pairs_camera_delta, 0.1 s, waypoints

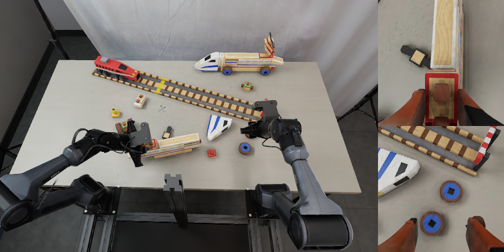R 253 9 836, -2 0 100, 100 -8 2, 51. L -154 68 859, 46 12 88, 23 94 -26, 31. Camera 903, -2 -50 -86

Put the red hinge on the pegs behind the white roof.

R: position x=+0 y=+0 z=+0 rotation rx=-0.3 ry=-0.2 rz=+0.1 grip=+1 | L: position x=+1 y=-1 z=+1 rotation rx=-0.2 ry=-0.1 rz=+0.1 grip=-13
